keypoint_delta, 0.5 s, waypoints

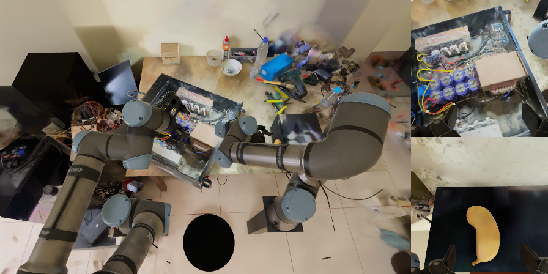R 326 953 469, 87 50 2, -3 0 100, 87. L -116 758 448, 26 89 38, 74 7 -67, 87. Camera 1075, -1 88 47, 100 1 0

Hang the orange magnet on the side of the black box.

R479396499501500496501500505 L500500500503500497496500503
